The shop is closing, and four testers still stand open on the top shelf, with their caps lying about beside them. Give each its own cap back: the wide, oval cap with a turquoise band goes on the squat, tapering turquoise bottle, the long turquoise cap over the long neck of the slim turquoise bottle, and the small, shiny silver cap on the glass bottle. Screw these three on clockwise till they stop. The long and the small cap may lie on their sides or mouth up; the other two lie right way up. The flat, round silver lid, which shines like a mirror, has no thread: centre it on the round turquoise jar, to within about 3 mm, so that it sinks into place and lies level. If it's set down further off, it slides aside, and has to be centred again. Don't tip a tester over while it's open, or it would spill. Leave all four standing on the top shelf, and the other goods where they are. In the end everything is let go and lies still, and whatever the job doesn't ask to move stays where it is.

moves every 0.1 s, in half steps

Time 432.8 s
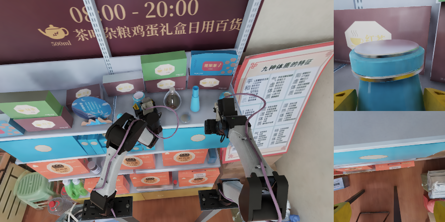C556 R554702359499589545600502498072 L461710405454496589589502546057

R502484531523494497500 L502506498
R500484528518498500500 L500506498
R501484524516500500500 L500506498
R501486522516500502500 L500506498
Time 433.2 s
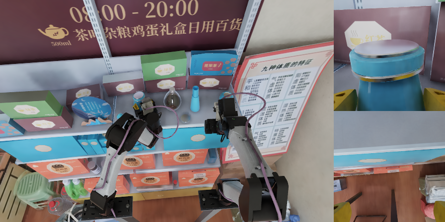C556 R554701360499587548600500501072 L461710405454496589589502546057

R501488520514500502500 L500506498
R500488518512500502500 L500506498
R496492514508500501500 L500506498
R497496508 L500506498
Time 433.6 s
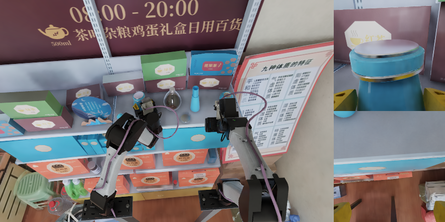C556 R555700363500585553600500500072 L461710405454496589589502546057

R496500501 L500506498
R498500500 L500506498
L500506498
L500506498
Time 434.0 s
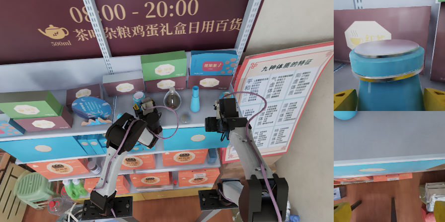C556 R555700363500584554600500500072 L461710405454496589589502546057

R470506510500492502500 L500504500498500502528
R445512523500482502500 L500504500498500502528
R423516537500476502500 L500502500498500502525
R441514533498482500500 L500494502
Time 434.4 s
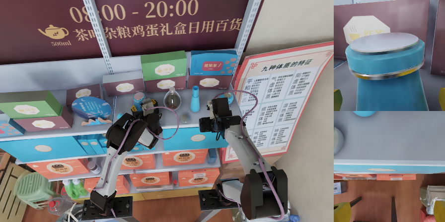C556 R547703365494585552599500511072 L462712405454498589589505546084

R441506539502484500500 L508480485
R434496546506482503500 L516472468
R420496554508478503500 L524466453
R438496545506484503500 L519464460
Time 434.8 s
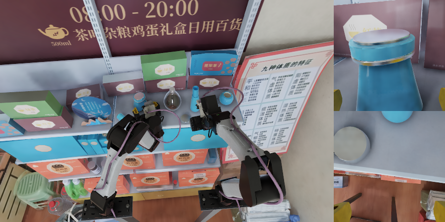C556 R537705369489586550598500521072 L465712400457499590590505543084

R438498545506482503500 L505458464501496496500
R438496543506482503500 L490456466501494494500
R434498544504480502500 L486454466499492492500
R441500539504482501500 L492454471502494488500
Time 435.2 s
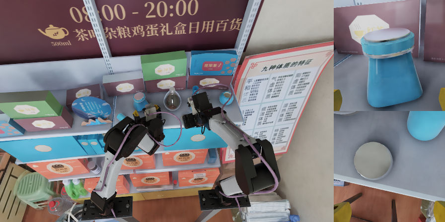C556 R528707374485586549596500529072 L466710395457502590590508543084

R450498532504484501500 L495460477502494488500
R465496524504488501500 L484466480498494486470
R478494517504492502500 L478472481496492485470
R486492512502494502500 L474472483496492485484
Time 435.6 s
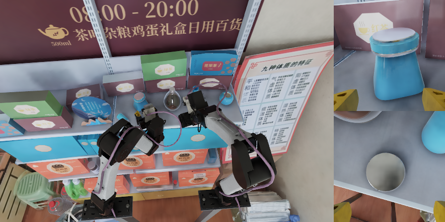C556 R524707377482585550594500533072 L465709391456508590590507543055

R489492511 L473474487496492485500
R489494511 L473480487496492487500
R491494511 L473480489496492487500
R493498507 L473480489496494485500
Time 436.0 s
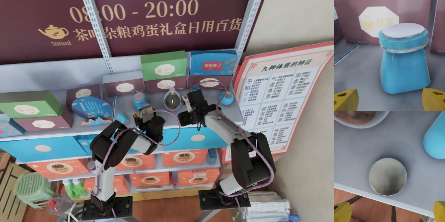C556 R523706378481585550594501535072 L463709389456514588590506544055

R496500501 L477478493498494488500
L480476497501494490500
L486478500505496493500
L488476502507496493500
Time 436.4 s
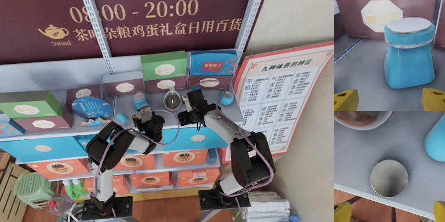C556 R523706378481584550594501535072 L462709388456518588590506544055

L488472502507496493500
L488470502509496493500
L490472503509496493500
L494480503507496495500
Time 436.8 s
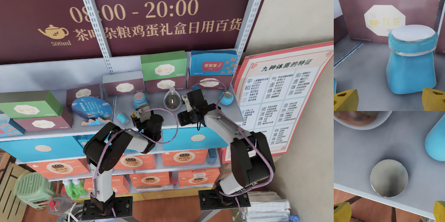C556 R523706378481585550594501535072 L461707388455517588589503545055

L496488501
L498492500
L498494500
L498494500
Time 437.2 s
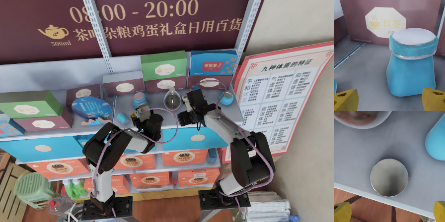C556 R523706378481585549594501535072 L461706388455517588589501546055

hold
hold
R493520511502500500506
R487536521500500500506
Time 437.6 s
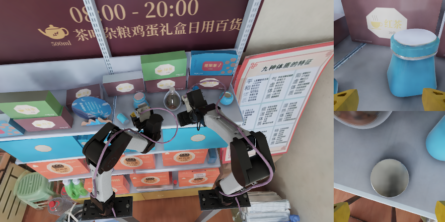C556 R522708378481585549593501536076 L461706388454517587589502546055

R485544526
R489540527
R491528525506502501500
R493520523508502501500
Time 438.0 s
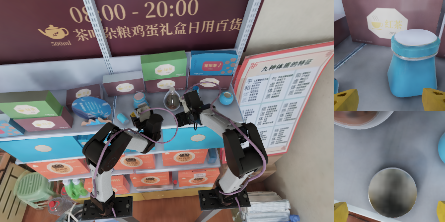C556 R520714382481586548593501536078 L461706388454517587589502546055

R494518517506502501500
R498520514
R500522512
R501522510
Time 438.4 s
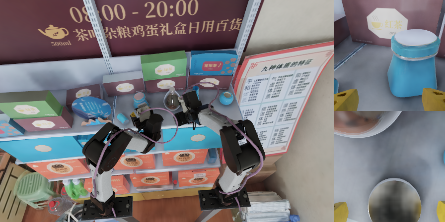C556 R519716384480585549593501537078 L461706388454517587589501546055

R503522510
R503518508
R505514507
R506510503
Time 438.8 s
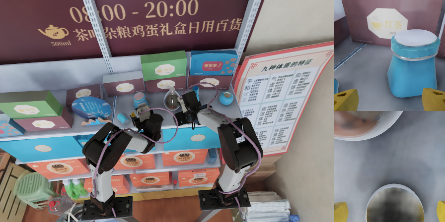C556 R519718385480585549593501537078 L461706388454517587589501546055

R506508501
R508508501
R508508499
R508508499
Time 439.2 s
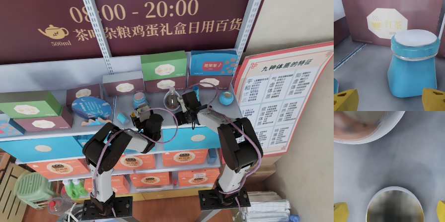C556 R519718385480584550593501537078 L461706388454517587589501546055

R506508497
R504506497
R502504498
hold
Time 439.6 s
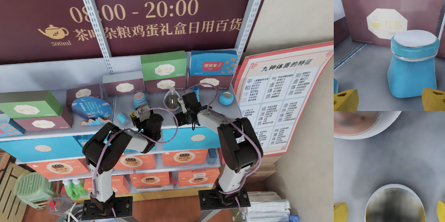C556 R519719385480585549593501537078 L461706388454517587589501546055

hold
hold
R502500500500502500460 L483502488487496492500
R502500500500502500460 L467504476476490485500
R502500500500500500460 L454506464465482477500
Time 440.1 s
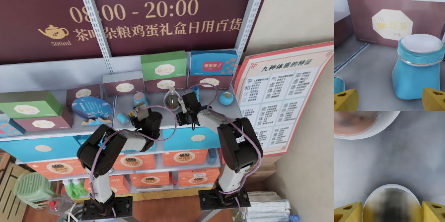C556 R519719385480585550593500536051 L458702387452521585587497549055

R500500500500500500460 L449522457457478476500
R502470496500502502460 L450548449450476480500
R503440494500502502460 L447568441445474485500
R503436494 L456566446453478492500
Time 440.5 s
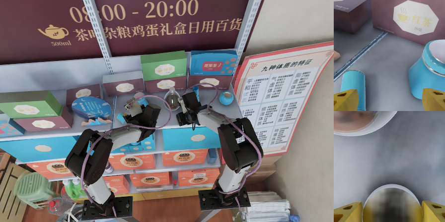C556 R519718384481585548593500536051 L453700385447537576581493559055

R515432474502504502490 L460558449459478493500
R530438451504508502490 L462550451463476493500
R541450435502512500490 L464548453465474493500
R563464450500520500490 L473546462470482496500
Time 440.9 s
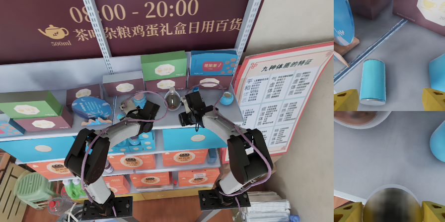C556 R522710379481584550594501534051 L448702381443550565573494568055

R580474476498526500490 L480548465473490503500
R586480493498528500490 L486546470475496505500
R583482511498526500490 L489540478479498505500
R576478524500524500490 L492536483483498506500
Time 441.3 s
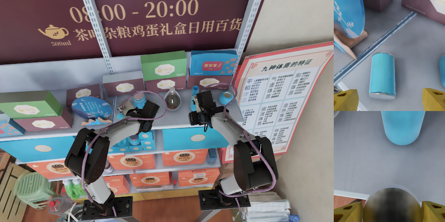C556 R536708378490585551598501519051 L447704378441554560570497572055

R574474536502524500490 L492534485485498506500
R573468548504522501490 L494528487487498506500
R572468553504522501490 L497518492492500503500
R572470552502522500490 L499508496
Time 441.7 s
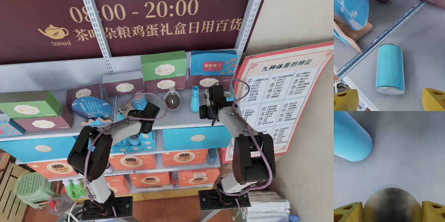C556 R548706384497585553600501506051 L446708376439556556569503572055

R570470551502522500490
R570470549502522500490
R567472545502522500490
R550476533502516500490
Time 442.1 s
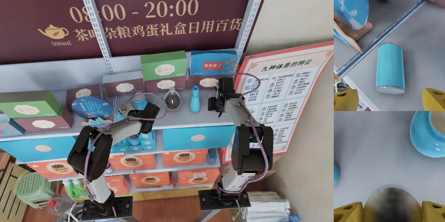C556 R561704393504585553600501492051 L446708376439556556569503572055

R543478524500514500490
R538478517500512500490
R540478517502514500490
R536478515502512500490
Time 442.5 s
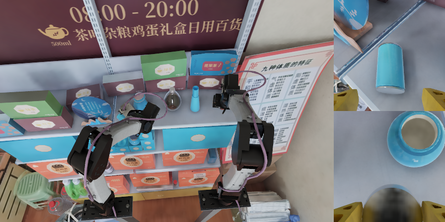C556 R567703395507585552599500485051 L446708376439556556569503572055

R529480512502510500490
R525480513502508500490
R521480511502508500490
R521482511502508500490
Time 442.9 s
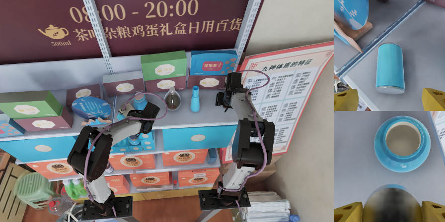C556 R570702396509585552598501482051 L446708376439556556569503572055

R521482511502508500490
R521482511502508500490
R517482510
R511482507
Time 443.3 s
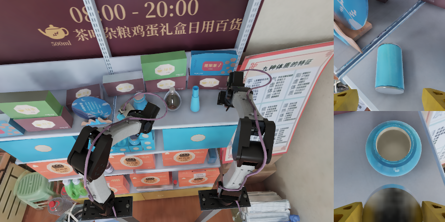C556 R572702397511585552598501479051 L446708376440556556569502572055

R505482505
R505484505
R505484505
R505486505
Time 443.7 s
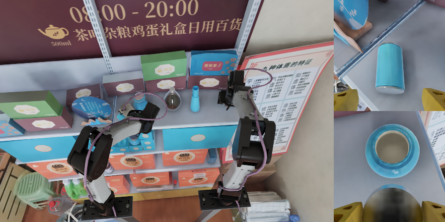C556 R573701398511585552598501478051 L446708376440556556569503572055

R504490502
hold
hold
hold
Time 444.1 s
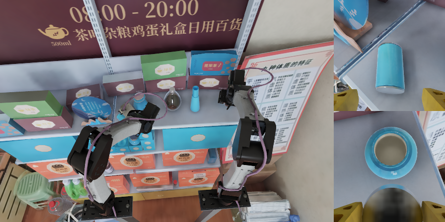C556 R573700398511585552597501478051 L446708376440556556569503572055

hold
hold
R506502529
R515504556
R515506556
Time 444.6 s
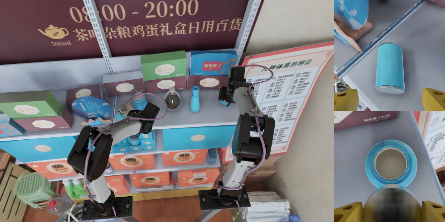C556 R575700404512584553597501477051 L446708376440556556569503572055

R514512548
R509510537
R509504541
R508506535
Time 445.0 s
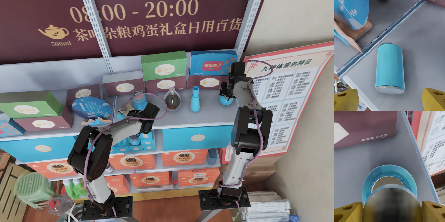C556 R577700411512584553597501476051 L446708376440556556569503572055

R505508525
R500508512
R498506504
R496512499
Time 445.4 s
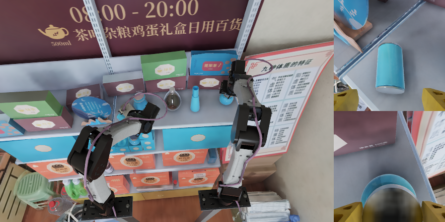C556 R578701413512584553597501476051 L446708376439556556569503572055

R496516499
R496522499
R496528499
R496534499
R496538498
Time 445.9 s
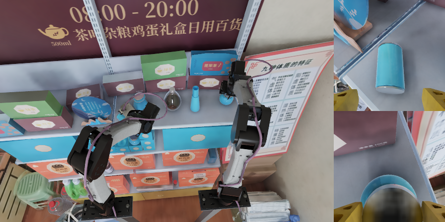C556 R578702414512584553597501476051 L446708376439556556569503572055

R496534498
R496526498
R496520498
R496518498
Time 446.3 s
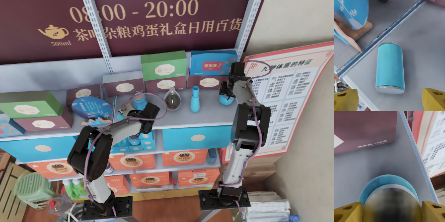C556 R578703414512584553597501476051 L446708376439556556569503572055

R496520498
R496520498
R496518498
R498512498
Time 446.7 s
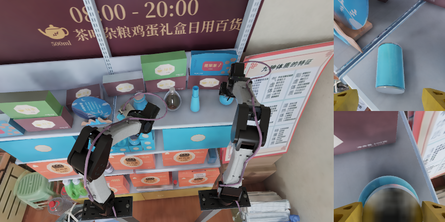C556 R578704414512583554597501476051 L446708376439556556569503572055

R499514494
R497514492
R497512492
R497512490494500501490
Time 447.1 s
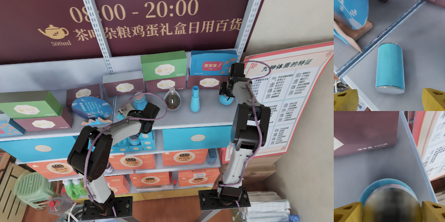C556 R578704415513583555597500477051 L446708376439556556569503572055

R497512490494500501490
R497512490494500501490
R497512490494500501490
R497512492494500501490
R497510492
R497498492
R497486494
R493480491
R491474491
R492474499
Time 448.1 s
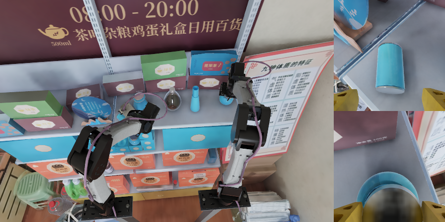C556 R578704413512585552597500477051 L446708376439556556569503572055

R496474501
R497480506
R497486506
R497492506
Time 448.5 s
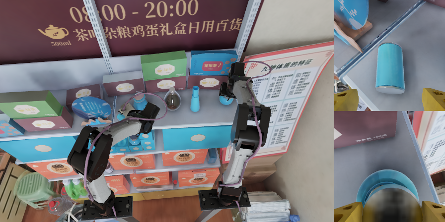C556 R578704412512585551597500477051 L446708376439556556569503572055

R497498506
R497498506
R498504502
R496510498
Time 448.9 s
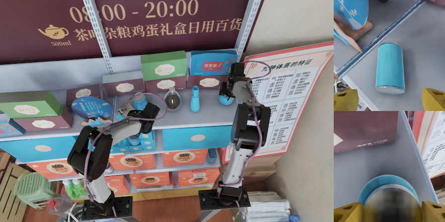C556 R578704414512584553597500477051 L446708376439556556569503572055

R497510496
R495510493
R495510489
R495510489
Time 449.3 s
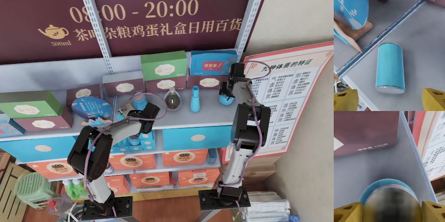C556 R578704415513583555597500477051 L446708376439556556569503572055

R495510489
R496510487
R496510487
R495510489
R495510489494500501490
R495510489494500501490
R495510489494500501490
R495510489494500501490
R495510489494500501490
R495510489494500501490
R495498489494500501490
R495488489
R493482489
R491474493
R492474497
